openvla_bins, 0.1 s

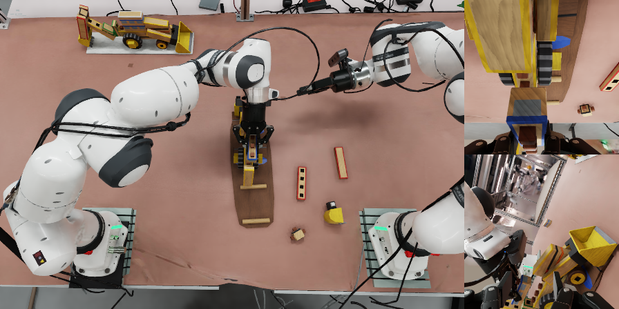R 245 -225 990, -96 25 7, 6 -4 100, 53. L 69 -13 950, 0 90 44, 100 2 -2, 32. Camera 1057, -3 -31 -95

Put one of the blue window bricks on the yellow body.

128 128 128 128 128 128 151 126 126 131 128 129 128 0
